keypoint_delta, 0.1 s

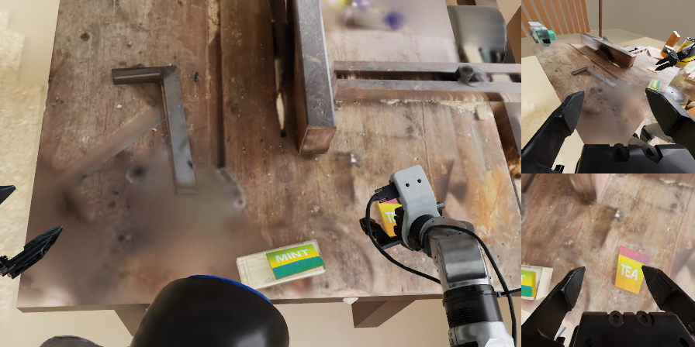R 271 810 335, -23 79 56, 93 1 36, 80. L -224 651 256, 63 26 73, 77 -9 -63, 82. Camera 857, 8 89 44, 100 -9 0

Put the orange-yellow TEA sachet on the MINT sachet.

R507500505529497533531496492 L500500500
